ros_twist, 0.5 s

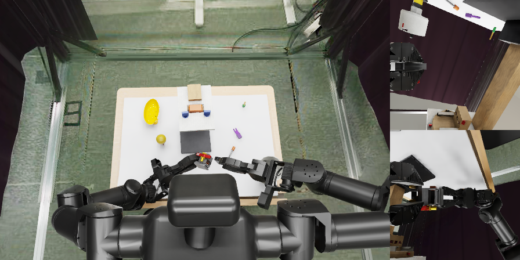R 262 -111 211, 32 80 -50, 21 45 87, 33. L 297 -10 163, 41 -86 29, 20 40 90, 12. Camera 3 16 1334, 34 -1 -94, -2 -100 1

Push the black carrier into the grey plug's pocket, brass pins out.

right_twist: {linear: {x: -0.013, y: 0.027, z: -0.001}, angular: {x: 0.06, y: -0.02, z: -0.01}}
right_gripper: {position: 0.020}
left_twist: {linear: {x: 0.002, y: -0.003, z: 0.000}, angular: {x: 0.00, y: 0.00, z: 0.00}}
left_gripper: {position: 0.000}
